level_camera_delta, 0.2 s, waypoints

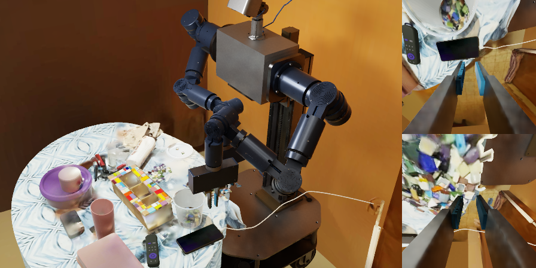R 113 1262 1491, 13 97 -21, 84 0 54, 21. L 40 1116 1212, 0 100 0, 92 0 40, 17. Camera 1279, 0 56 83, 100 0 0

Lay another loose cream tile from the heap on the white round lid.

R500500500501500499498 L500500499500500501499
